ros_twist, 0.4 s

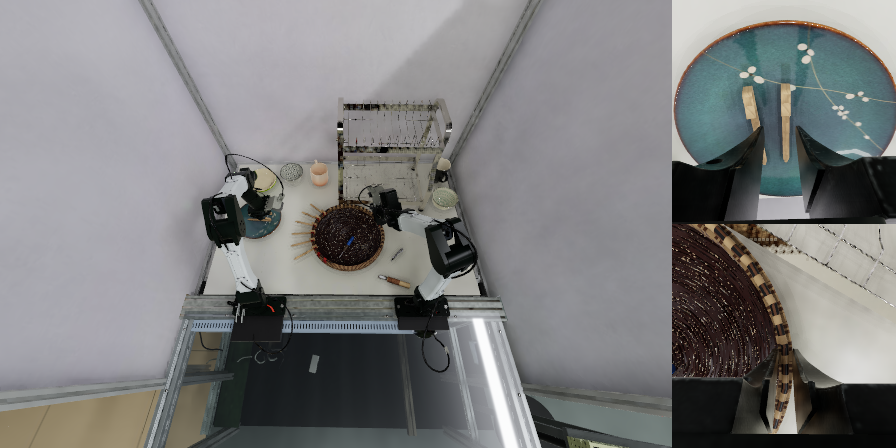R 378 -163 56, 63 26 -73, 44 -90 6, 14. L 394 356 47, 0 -28 -96, -100 6 -2, 30. Camera -190 -4 979, 50 2 -87, 1 -100 -2

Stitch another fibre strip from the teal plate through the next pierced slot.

right_twist: {linear: {x: 0.000, y: 0.000, z: 0.000}, angular: {x: -0.01, y: 0.00, z: 0.00}}
right_gripper: {position: 0.000}
left_twist: {linear: {x: -0.001, y: 0.000, z: -0.007}, angular: {x: 0.01, y: 0.00, z: 0.00}}
left_gripper: {position: 0.029}
